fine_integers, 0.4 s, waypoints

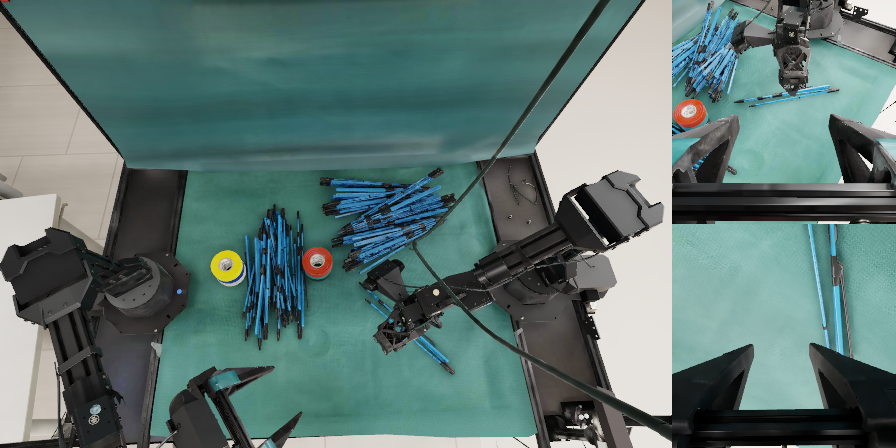R -132 -127 102, -6 10 -99, 55 -82 -12, 38. L -258 96 365, 49 -76 -43, -84 -55 1, 70. Camera -287 19 980, 43 -2 -90, -4 -100 0
-13188,-12727,10220,-28931,-8807,365,3790,-25826,9615,36512,20229,-10865,12606,7008

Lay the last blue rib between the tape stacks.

-15157,-18588,8639,-29204,-10625,151,3838,-25847,9587,36498,20237,-10879,12605,7020
